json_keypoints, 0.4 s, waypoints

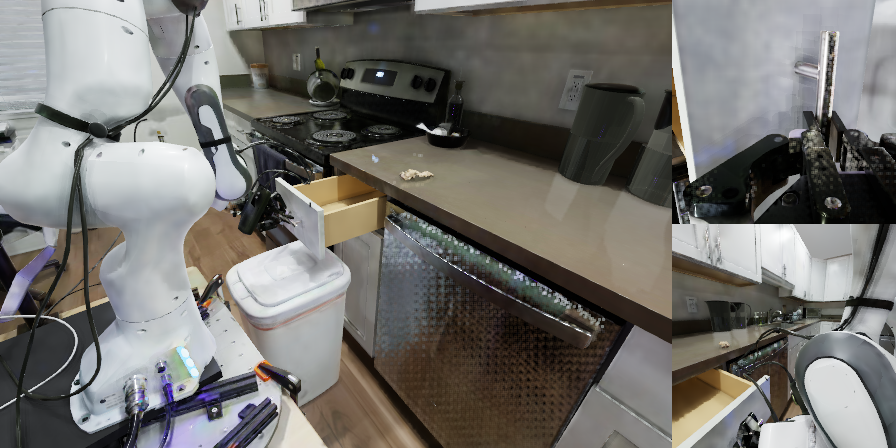R 423 299 -125, 82 -9 -57, -57 4 -82, 12. Camera -21 -498 360, 54 68 -49, 78 -63 0
{"arm": {"points": [324.8, 309.7, -56.7, 432.0, 298.4, -111.9, 413.6, 299.7, -138.5]}}

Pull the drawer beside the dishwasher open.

{"arm": {"points": [290.0, 305.1, -33.0, 408.2, 294.4, -74.0, 364.7, 297.6, -133.7]}}
